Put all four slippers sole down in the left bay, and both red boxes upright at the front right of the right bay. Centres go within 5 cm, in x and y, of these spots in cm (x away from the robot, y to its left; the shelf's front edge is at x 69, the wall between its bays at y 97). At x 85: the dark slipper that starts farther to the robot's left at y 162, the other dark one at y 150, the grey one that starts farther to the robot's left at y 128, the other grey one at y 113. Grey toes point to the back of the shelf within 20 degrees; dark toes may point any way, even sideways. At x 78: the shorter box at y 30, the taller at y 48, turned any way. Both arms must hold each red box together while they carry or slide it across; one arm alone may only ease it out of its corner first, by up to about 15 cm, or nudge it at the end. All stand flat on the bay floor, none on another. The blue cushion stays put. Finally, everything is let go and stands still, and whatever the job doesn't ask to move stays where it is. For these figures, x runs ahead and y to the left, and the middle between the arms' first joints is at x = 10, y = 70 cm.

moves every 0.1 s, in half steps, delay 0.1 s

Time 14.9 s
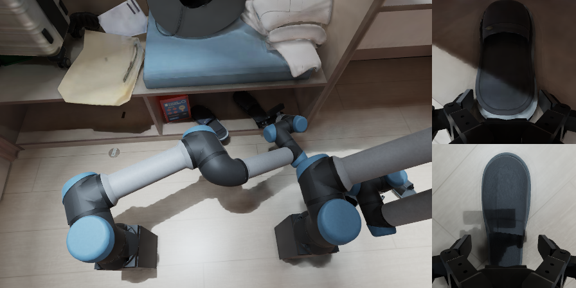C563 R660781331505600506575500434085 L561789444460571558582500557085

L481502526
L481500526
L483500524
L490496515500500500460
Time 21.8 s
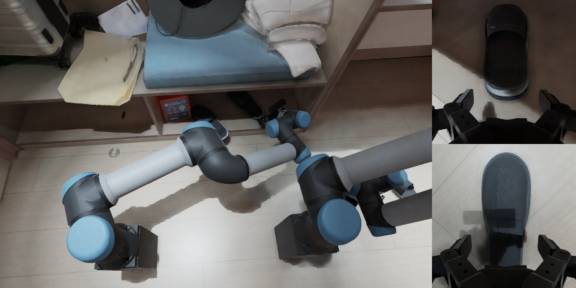C563 R660781331505600506575500434085 L561781443458571557581501559085

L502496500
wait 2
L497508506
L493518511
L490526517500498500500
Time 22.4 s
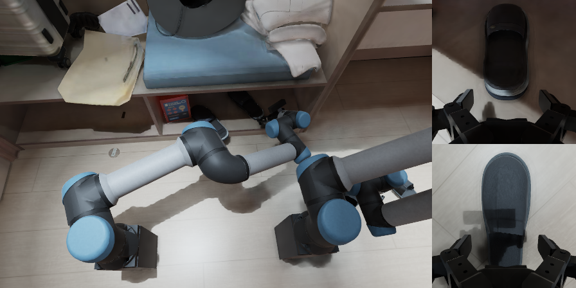C563 R660781331505600506575500434085 L561782443458571557581500559085

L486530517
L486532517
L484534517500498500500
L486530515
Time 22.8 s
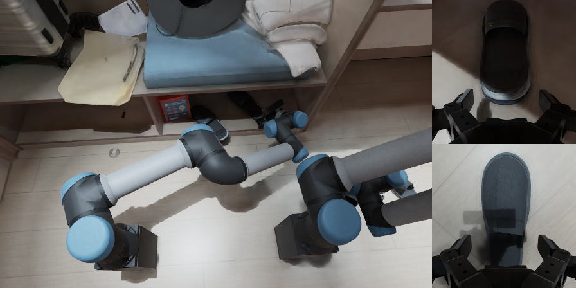C563 R660781331505600506575500434085 L560786446458571557580500560085

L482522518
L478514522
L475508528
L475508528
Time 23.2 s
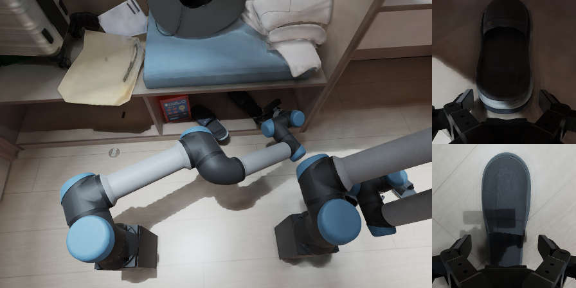C563 R660781331505600506575500434085 L557788450458571557580500560085

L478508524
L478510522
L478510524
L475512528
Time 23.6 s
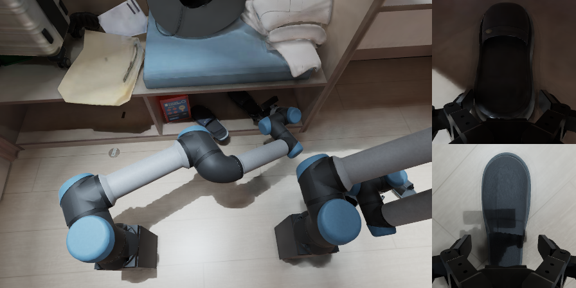C563 R660781331505600506575500434085 L554788454458571557580500560085

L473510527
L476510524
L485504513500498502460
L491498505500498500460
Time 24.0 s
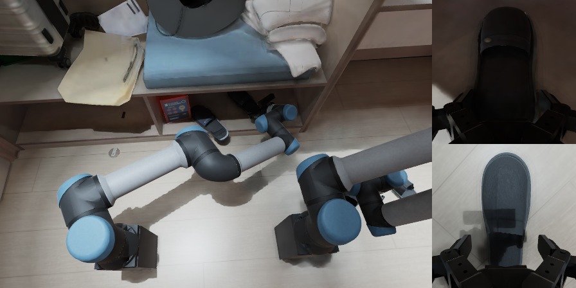C563 R660781331505600506575500434085 L551788458457571556580500560083

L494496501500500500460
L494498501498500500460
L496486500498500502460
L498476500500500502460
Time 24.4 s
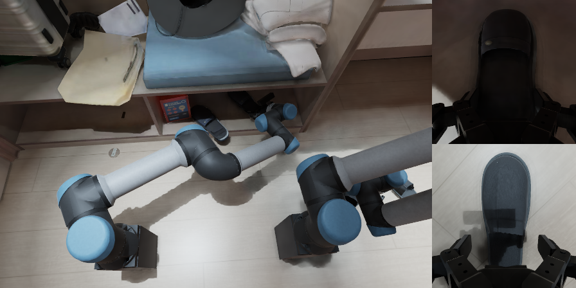C563 R660781331505600506575500434085 L550787458457571556579500561071

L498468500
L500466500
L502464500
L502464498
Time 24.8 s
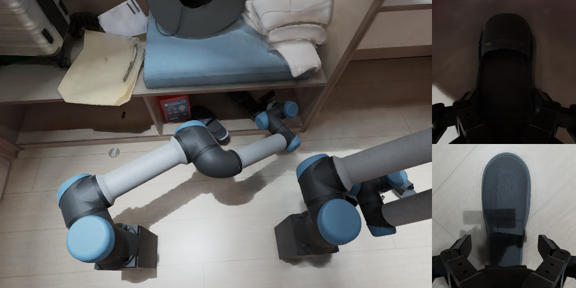C563 R660781331505600506575500434085 L550781458457571556580501561071

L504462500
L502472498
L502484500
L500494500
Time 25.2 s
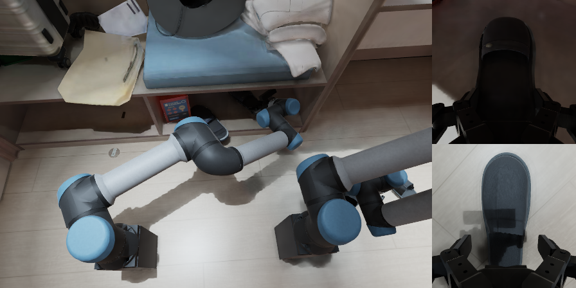C563 R660781331505600506575500434085 L550777457457570556580501560071

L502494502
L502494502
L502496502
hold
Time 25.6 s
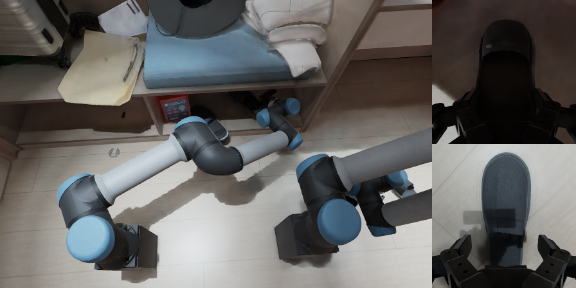C563 R660781331505600506575500434085 L550777457457571556580500560071

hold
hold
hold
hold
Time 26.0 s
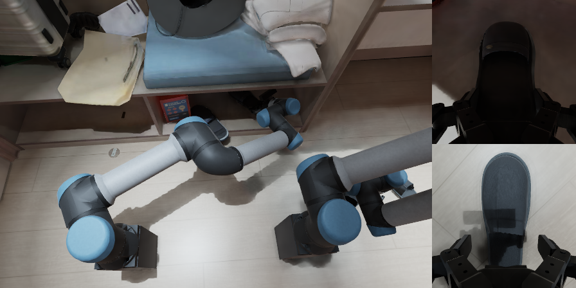C563 R660781331505600506575500434085 L551776457457570556580500560071

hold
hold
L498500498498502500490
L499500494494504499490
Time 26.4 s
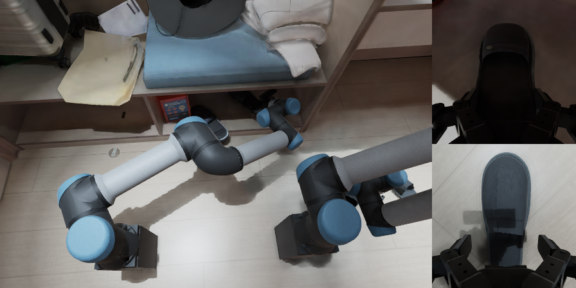C563 R660781331505600506575500434085 L551777457457571556580500560071

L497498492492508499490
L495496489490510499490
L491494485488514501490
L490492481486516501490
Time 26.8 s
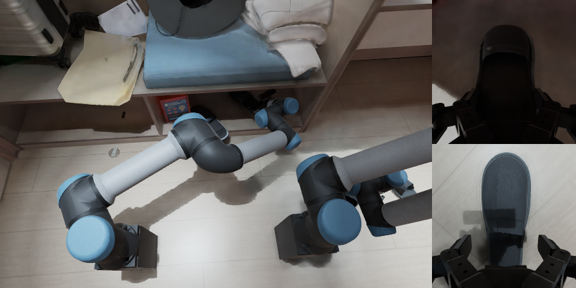C563 R660781331505600506575500434085 L550777455460574555583504555071

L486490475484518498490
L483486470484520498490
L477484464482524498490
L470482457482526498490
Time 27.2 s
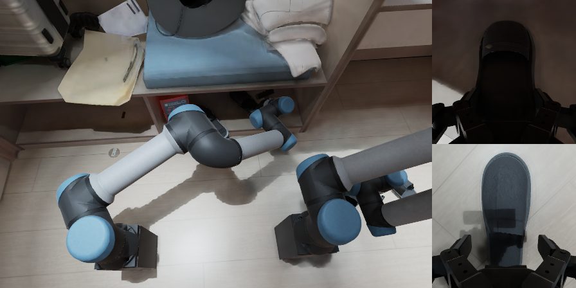C563 R660781331505600506575500434085 L547775450467579551590509543071

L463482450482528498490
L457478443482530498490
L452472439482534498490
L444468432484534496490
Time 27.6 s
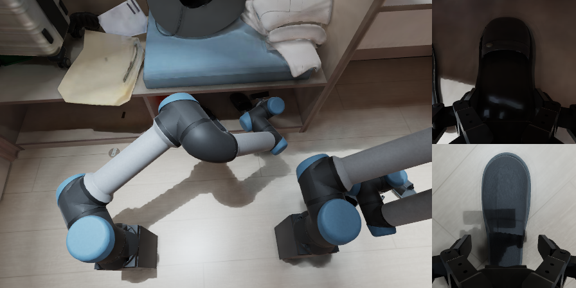C563 R660781331505600506575500434085 L539771440478585547596512524071

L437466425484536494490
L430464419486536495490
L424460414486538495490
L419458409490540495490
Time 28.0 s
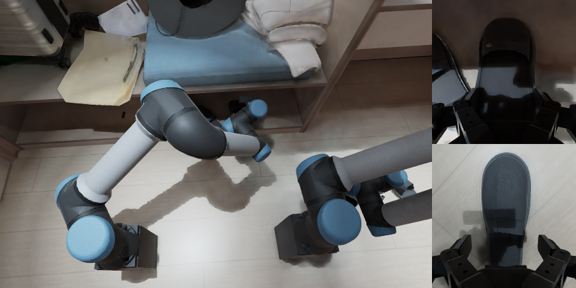C563 R660781331505600506575500434085 L527766425490590543599510500071

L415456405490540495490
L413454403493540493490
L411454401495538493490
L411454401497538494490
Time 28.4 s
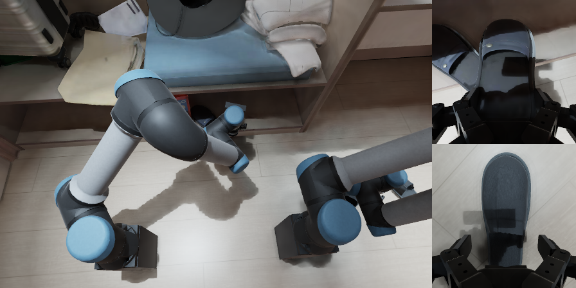C563 R660781331505600506575500434085 L511758407504592539597506475071

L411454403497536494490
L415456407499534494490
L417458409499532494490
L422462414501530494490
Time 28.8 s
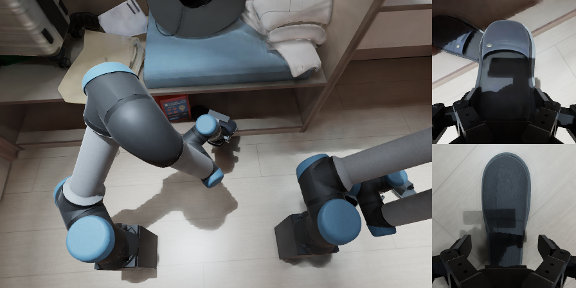C563 R660781331505600506575500434085 L495750390515592536589503454070

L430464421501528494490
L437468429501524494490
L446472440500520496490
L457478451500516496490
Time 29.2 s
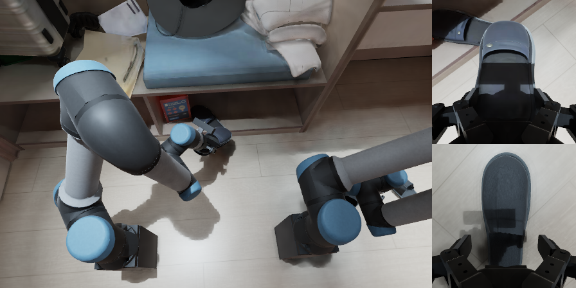C563 R660781331505600506575500434085 L483744377524592532580500441070

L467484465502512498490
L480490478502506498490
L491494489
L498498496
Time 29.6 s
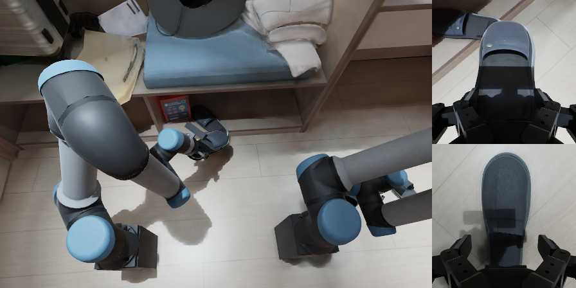C563 R660781331505600506575500434085 L479743372526591532577500437070

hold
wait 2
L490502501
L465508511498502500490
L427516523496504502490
